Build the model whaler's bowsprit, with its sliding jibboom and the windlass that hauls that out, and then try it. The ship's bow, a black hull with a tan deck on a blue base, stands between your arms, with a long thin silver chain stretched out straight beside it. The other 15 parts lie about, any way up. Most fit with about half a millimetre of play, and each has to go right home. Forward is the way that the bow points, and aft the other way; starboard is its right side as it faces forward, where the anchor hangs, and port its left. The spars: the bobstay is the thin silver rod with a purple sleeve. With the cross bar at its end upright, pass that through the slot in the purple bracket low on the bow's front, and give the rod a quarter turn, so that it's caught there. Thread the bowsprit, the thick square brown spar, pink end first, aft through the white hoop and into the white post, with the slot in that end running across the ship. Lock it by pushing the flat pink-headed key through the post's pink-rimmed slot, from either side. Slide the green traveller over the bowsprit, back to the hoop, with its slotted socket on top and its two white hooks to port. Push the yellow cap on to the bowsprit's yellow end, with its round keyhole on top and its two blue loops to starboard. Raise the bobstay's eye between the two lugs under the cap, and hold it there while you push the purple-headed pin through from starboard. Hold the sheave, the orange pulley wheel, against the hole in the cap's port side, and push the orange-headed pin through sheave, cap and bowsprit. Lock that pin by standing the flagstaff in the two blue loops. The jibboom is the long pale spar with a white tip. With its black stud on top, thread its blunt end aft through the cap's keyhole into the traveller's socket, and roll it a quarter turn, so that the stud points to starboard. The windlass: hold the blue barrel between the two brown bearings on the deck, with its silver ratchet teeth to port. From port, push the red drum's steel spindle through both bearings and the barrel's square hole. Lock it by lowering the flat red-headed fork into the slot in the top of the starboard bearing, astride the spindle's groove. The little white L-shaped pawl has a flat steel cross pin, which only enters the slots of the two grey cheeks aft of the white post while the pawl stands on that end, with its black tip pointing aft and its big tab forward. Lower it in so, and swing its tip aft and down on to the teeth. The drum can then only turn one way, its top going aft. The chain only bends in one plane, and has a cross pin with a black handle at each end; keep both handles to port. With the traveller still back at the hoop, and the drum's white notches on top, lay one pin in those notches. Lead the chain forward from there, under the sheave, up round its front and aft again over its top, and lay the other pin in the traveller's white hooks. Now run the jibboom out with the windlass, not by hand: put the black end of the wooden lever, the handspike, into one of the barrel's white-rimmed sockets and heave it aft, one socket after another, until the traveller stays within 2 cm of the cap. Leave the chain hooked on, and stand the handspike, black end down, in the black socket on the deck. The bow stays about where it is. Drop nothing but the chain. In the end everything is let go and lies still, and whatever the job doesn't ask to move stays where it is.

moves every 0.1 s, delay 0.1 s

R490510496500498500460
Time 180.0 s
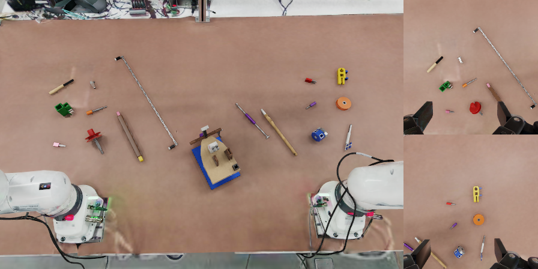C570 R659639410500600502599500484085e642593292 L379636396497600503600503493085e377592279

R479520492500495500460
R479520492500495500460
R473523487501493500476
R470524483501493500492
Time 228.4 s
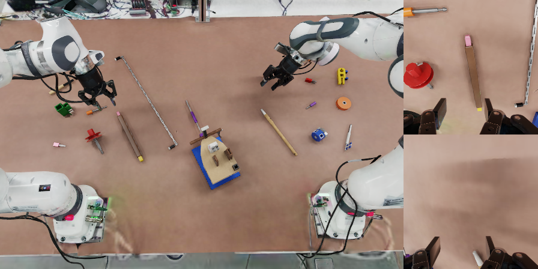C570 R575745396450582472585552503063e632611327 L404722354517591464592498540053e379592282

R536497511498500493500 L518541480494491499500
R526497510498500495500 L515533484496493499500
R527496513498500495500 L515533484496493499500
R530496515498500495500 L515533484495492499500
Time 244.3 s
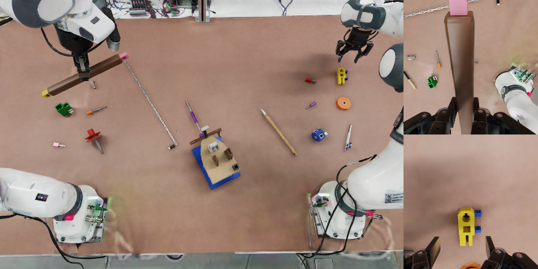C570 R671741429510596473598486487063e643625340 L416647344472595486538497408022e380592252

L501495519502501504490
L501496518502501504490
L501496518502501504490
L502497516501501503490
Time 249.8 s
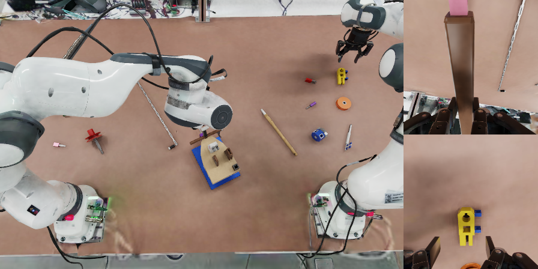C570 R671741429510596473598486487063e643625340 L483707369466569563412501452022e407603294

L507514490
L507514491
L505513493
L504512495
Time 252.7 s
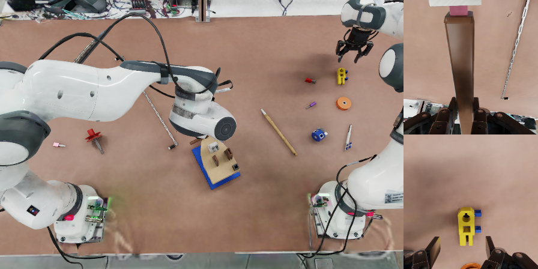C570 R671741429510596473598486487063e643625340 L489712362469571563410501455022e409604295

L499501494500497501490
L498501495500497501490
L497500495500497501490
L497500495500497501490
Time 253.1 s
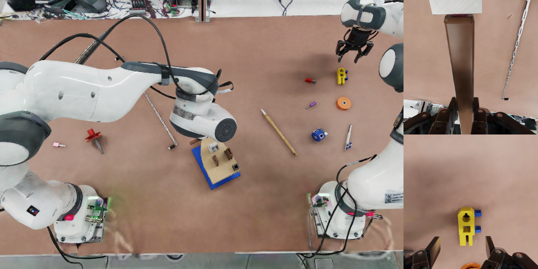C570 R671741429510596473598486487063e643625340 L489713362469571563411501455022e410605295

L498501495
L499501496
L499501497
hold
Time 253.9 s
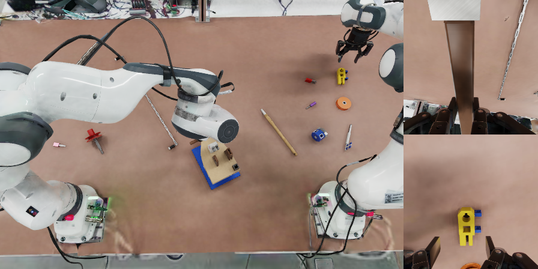C570 R671741429510596473598486487063e643625340 L488713360467571562412500453022e411605295

hold
L501500500
hold
L502500499
L503501498
L503501497
L504502496
L504502494
L504502493
L504502493
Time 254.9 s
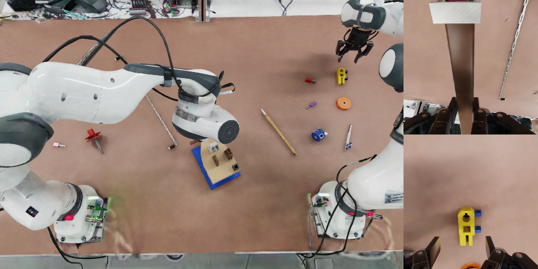C570 R671741429510596473598486487063e643625340 L489713360467571562412500453022e411605295

L504503492
L504502492
L503502493
L502502494
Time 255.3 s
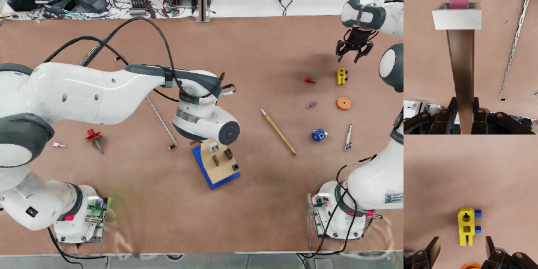C570 R671741429510596473598486487063e643625340 L490713359467571562411500454022e411605295

L501501496
L500501498
hold
hold
hold
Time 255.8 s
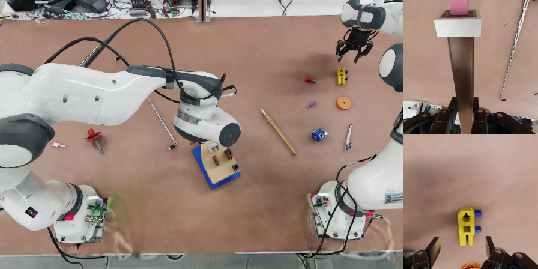C570 R671741429510596473598486487063e643625340 L490713358468571562411500454022e412605295

hold
hold
hold
hold
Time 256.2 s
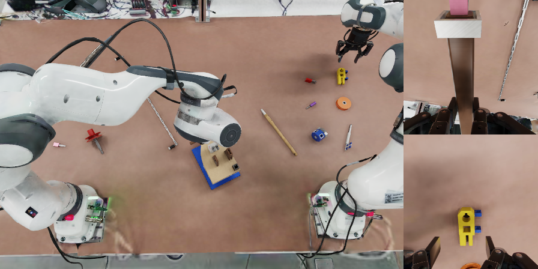C570 R671741429510596473598486487063e643625340 L490713358467571562412500453022e412605295

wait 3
L502501496
L504502492
L506503488
L507504486
L507504485
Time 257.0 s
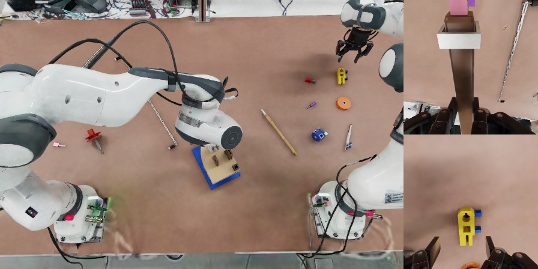C570 R671741429510596473598486487063e643625340 L491714356467571562412500453022e412606295

L507504486
L505503489
L504502492
L503501494
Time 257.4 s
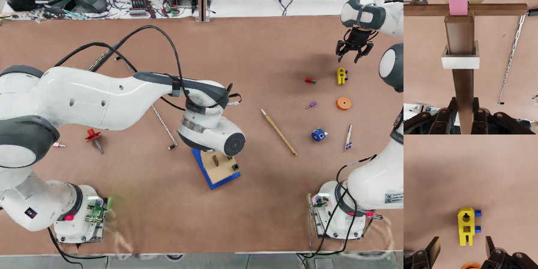C570 R671741429510596473598486487063e643625340 L493716352467571562412500453022e414607295

L503501494
L503501494
L503501493
L503501493
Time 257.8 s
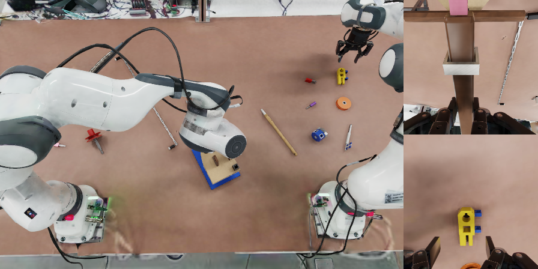C570 R671741429510596473598486487063e643625340 L494716350467571562412500453022e415607295

L503501493
L503501493
L503500495
L502500497
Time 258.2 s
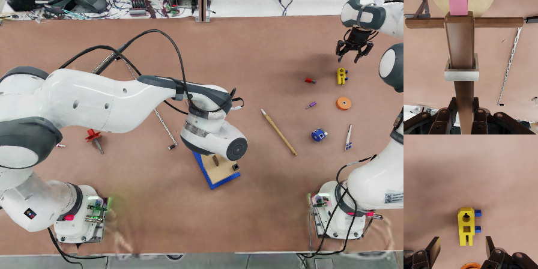C570 R671741429510596473598486487063e643625340 L495717349467571562412500453022e415608295

L501500498
hold
hold
L501500497
L502500495
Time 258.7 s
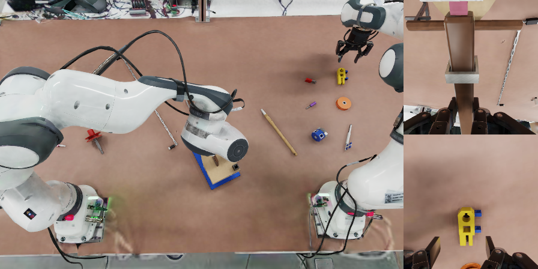C570 R671741429510596473598486487063e643625340 L495717348467571562412500453022e416608295

L503501494
L503502493
L504502493
L504502493
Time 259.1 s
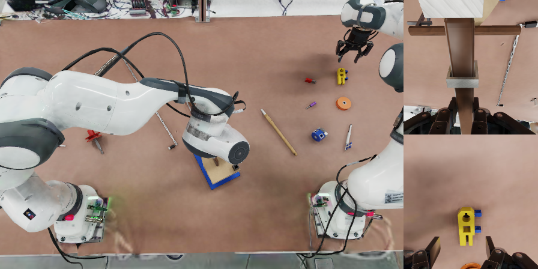C570 R671741429510596473598486487063e643625340 L496717346467571562412500453022e416608295

L502501496
L502501497
L502501497
L502501497
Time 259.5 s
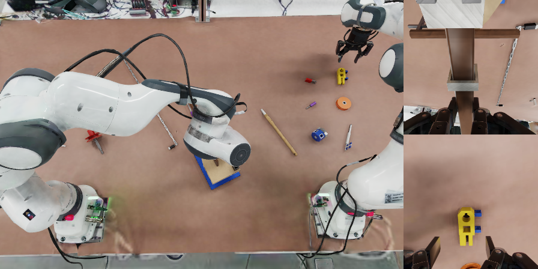C570 R671741429510596473598486487063e643625340 L496717346467571562412500453022e417609295

L502501497
L502501497
L502501497
L502501497
L502501497
L502501497
L502501497
L502501497
L502501497
L502501497500500499519
L502501497500500499519
L502501497500500499519
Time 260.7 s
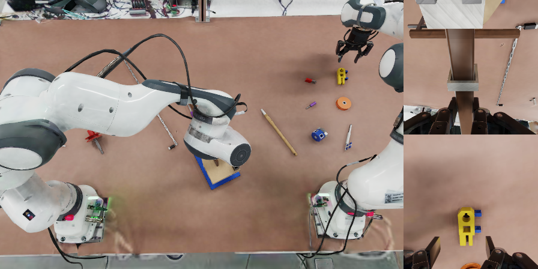C570 R671741429510596473598486487063e643625340 L497717345467571562412500453026e417609294

L501500499500500500510
L497500505
L495500509
L494500510
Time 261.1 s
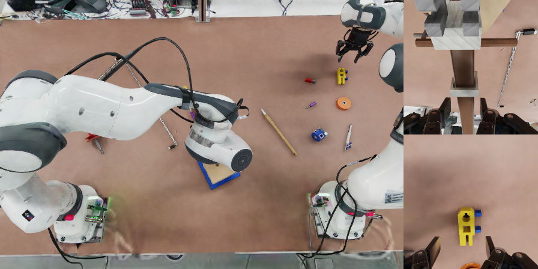C570 R671741429510596473598486487063e643625340 L498717343468571563411501454041e418609294

L495500508
L497500505
L499500502
hold
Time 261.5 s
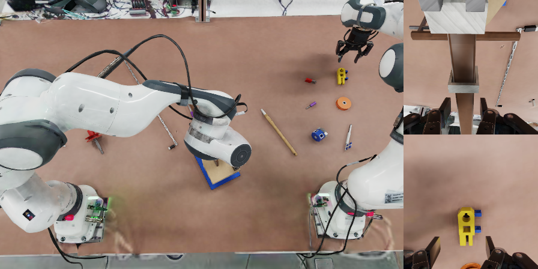C570 R671741429510596473598486487063e643625340 L497718345467571562412501452041e418609295

hold
hold
hold
hold
hold
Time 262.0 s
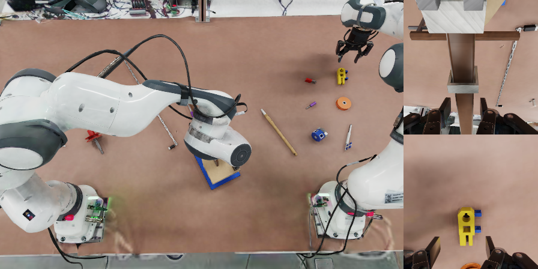C570 R671741429510596473598486487063e643625340 L497718345466571562412500452041e418609295

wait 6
L502495497
L503492494
L505488491
L505487488
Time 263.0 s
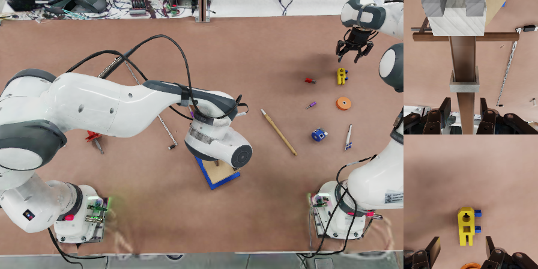C570 R671741429510596473598486487063e643625340 L498717344467571562412500453041e418609294

L504486487
L503486487
L497481484499494499500
L492476480498489498500
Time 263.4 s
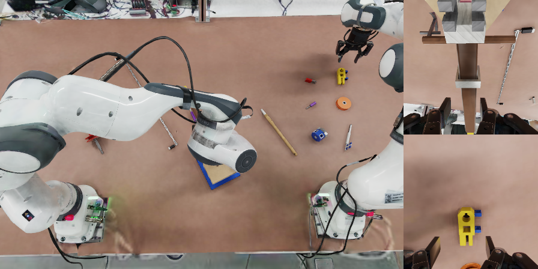C570 R671741429510596473598486487063e643625340 L500713340467571562412500453041e418608293

L479477482498483496500
L468479486499478494500
L457485492500475493505
L449490497501474493505
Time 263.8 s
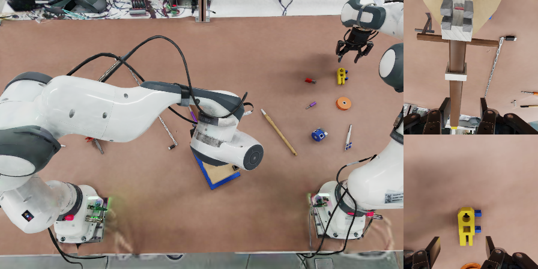C570 R671741429510596473598486487063e643625340 L496709335459574554420500440041e417607291

L443494501501473493505
L440496502502473493500
L439496502502473493500
L440496501503473493500
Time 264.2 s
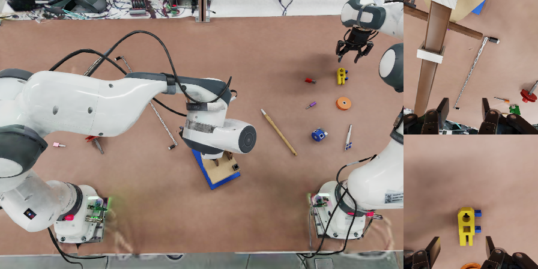C570 R671741429510596473598486487063e643625340 L483708334450576541438502421046e412604290

L442496500504473492500
L443497500504473492500
L445498500505473492500
L445498501505473492500
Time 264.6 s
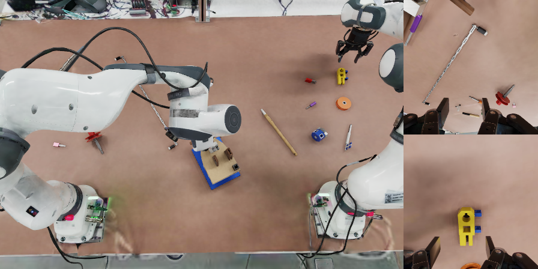C570 R671741429510596473598486487063e643625340 L466707333443578525464504407046e404599286

L446499500505472492500
L446499500505472491500
L447499500506472492500
L447499500507472492500
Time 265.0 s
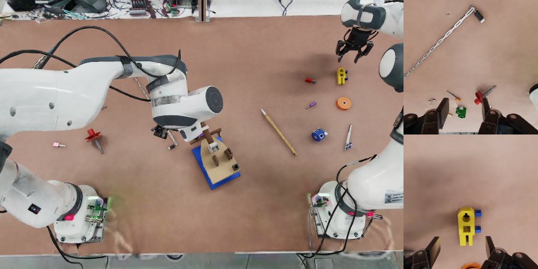C570 R671741429510596473598486487063e643625340 L455707332442580512487506401046e399596282

L448499499507472492500
L449500499507472492500
L449500499508472492500
L450500499508471493500
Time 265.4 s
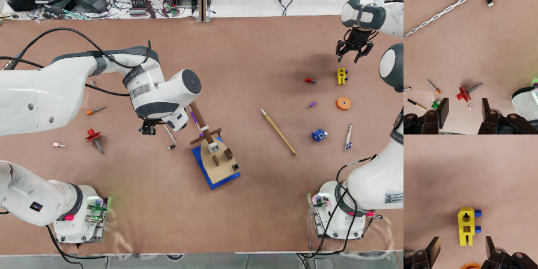C570 R671741429510596473598486487063e643625340 L441707332444583499514509401046e392593276

L450500498508471493500
L451500498508471493500
L464500498507479494500
L467500498507480495500
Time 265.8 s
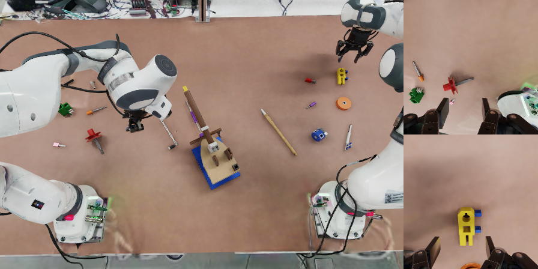C570 R671741429510596473598486487063e643625340 L428707331448584488539511408046e387592270

L471501497507481495500
L472501497507481495500
L478502498507485496500
L479501499507487496500
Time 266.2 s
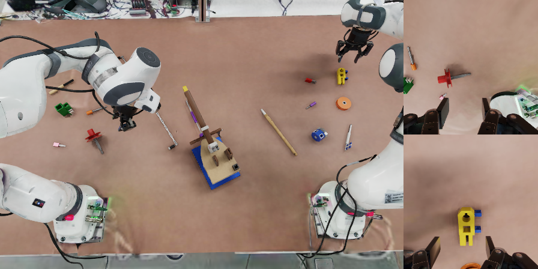C570 R671741429510596473598486487063e643625340 L420706331452586482553512416046e384591265

L482501498506488496500
L483501498506488496500
L483501499506488496500
L484502499506488496500
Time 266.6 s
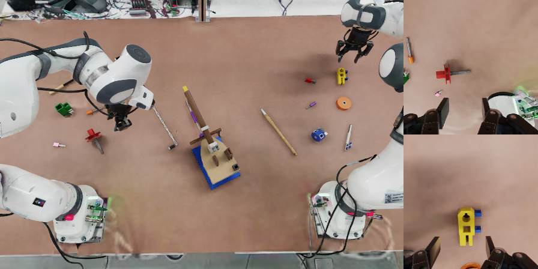C570 R671741429510596473598486487063e643625340 L417706330454586480559513420046e383591263

L484502499506489496500
L485502499506489496500
L487501499506490496500
L490501499505492497500
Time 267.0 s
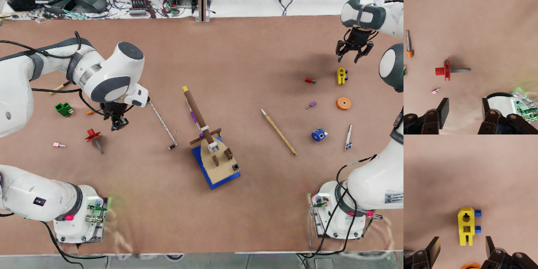C570 R671741429510596473598486487063e643625340 L414706330456587477565513425046e382591261

L493501499505494497500
L494502499505495497500
L495502498505495497500
L495502498505495497500
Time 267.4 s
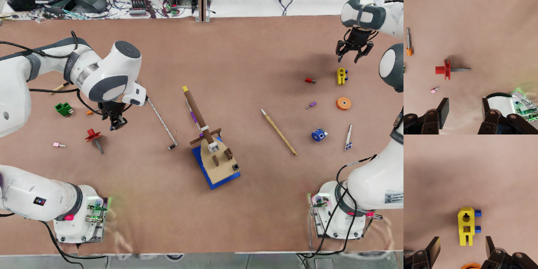C570 R671741429510596473598486487063e643625340 L413707330457587477566513426046e382591260

L494500499504496498500
L495499499503497499500
L497499500
L500499500
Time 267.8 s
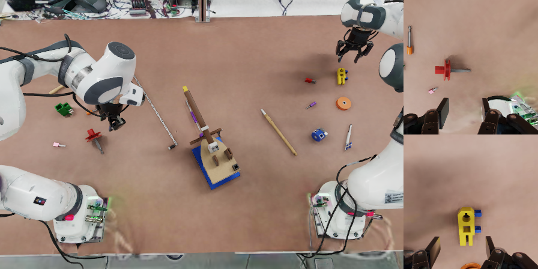C570 R671741429510596473598486487063e643625340 L412707330459589479569515429046e381591257

hold
L502501501
L502501501
L502501501
L502501501
L502501501
L502501501
L502501501
L490502501500493499500
L478503500501485498500
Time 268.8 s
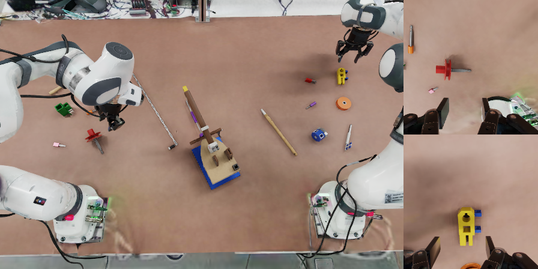C570 R671741429510596473598486487063e643625340 L411706330459589479570515430046e380591256

L467504500502479497500
L459504499503476497500
L457503497505475497500
L458502495506474497500
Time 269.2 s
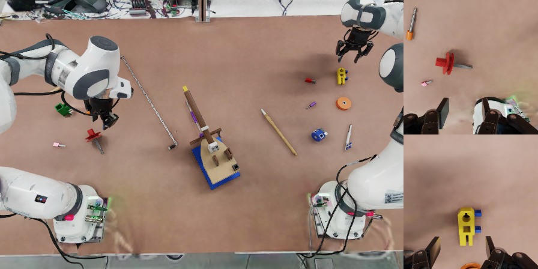C570 R671741429510596473598486487063e643625340 L403708331466590472583514446046e379591256

L459502493506474497500
L460503493507475497500
L461505493507475498500
L462506493507475498500
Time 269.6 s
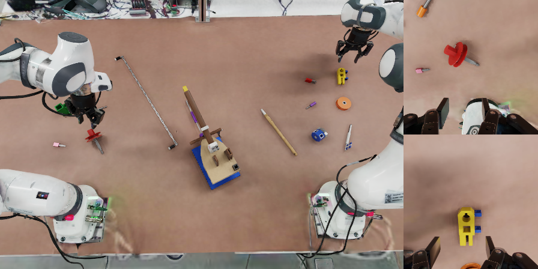C570 R671741429510596473598486487063e643625340 L391710330476591467594514471046e378592252

L463507493506475498500
L463508494506475498500
L464509494506474498500
L465510494506474498500
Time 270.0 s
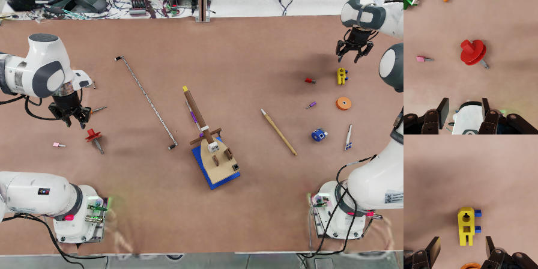C570 R671741429510596473598486487063e643625340 L380713330486593465599514497046e378592249

L466511494506474498500
L467512494506475498500
L468513494506475499500
L469514494506475499500
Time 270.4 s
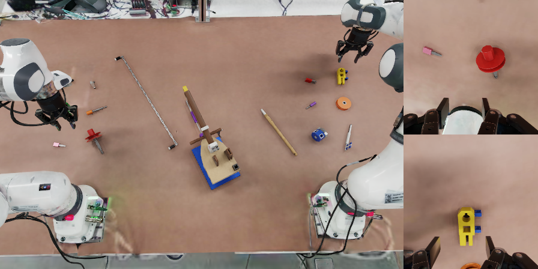C570 R671741429510596473598486487063e643625340 L368717329497594467596512524046e378592249

L470516495505474499500
L471517495505474499500
L471518496504474499500
L472520497503475499500
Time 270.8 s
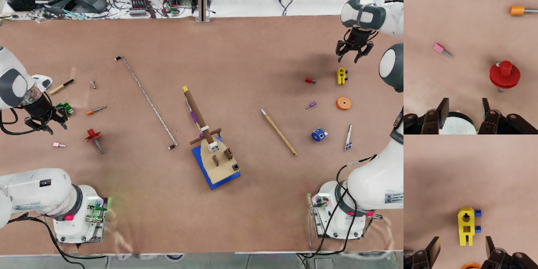C570 R671741429510596473598486487063e643625340 L359722328506596472586509550046e378592249

L472522498503475499500
L472524499502475499500
L472525499502475498500
L471526499501474498500
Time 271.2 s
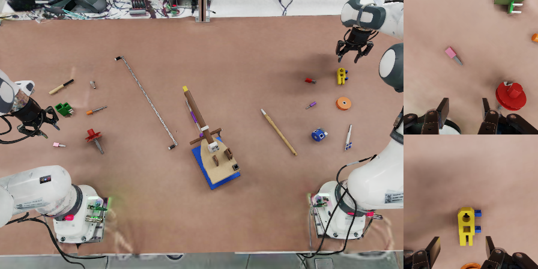C570 R671741429510596473598486487063e643625340 L349727328513597479570506571046e377592252

L471526498501474498500
L471525498501475499500
L480518499500483499500
L482516499500484499500
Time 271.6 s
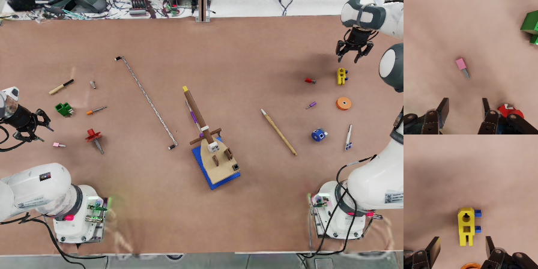C570 R671741429510596473598486487063e643625340 L341733327519597486549503587046e374591259

L483514501501485499500
L482514502501485499500
L486511501500490499500
L487510501500491500500
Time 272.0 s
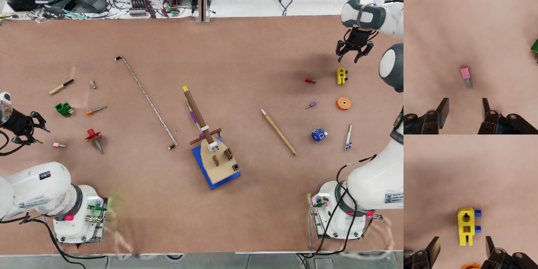C570 R671741429510596473598486487063e643625340 L335738327522597491533501594046e371591263

L489509502500492500500
L489508502500492500500
L489508501500493499500
L489508500500493499500
